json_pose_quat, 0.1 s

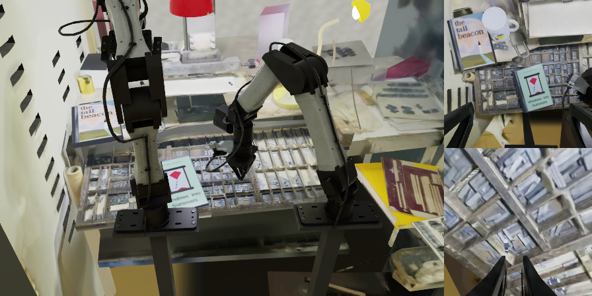R 254 -9 -66, -1 -1 -100, 86 -51 -1, 18. L 270 275 315, 48 0 -88, 0 -100 0, 98. Camera -675 101 756, 79 -4 -61, -5 -100 0
{"right": {"position": [0.254, -0.009, -0.066], "rotation": [0.000, 0.870, 0.493, -0.006], "gripper": 0.018}, "left": {"position": [0.270, 0.275, 0.315], "rotation": [0.001, -0.969, 0.001, -0.248], "gripper": 0.098}}

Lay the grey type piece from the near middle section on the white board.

{"right": {"position": [0.249, -0.015, -0.072], "rotation": [0.003, 0.870, 0.492, -0.013], "gripper": 0.019}, "left": {"position": [0.270, 0.275, 0.316]}}
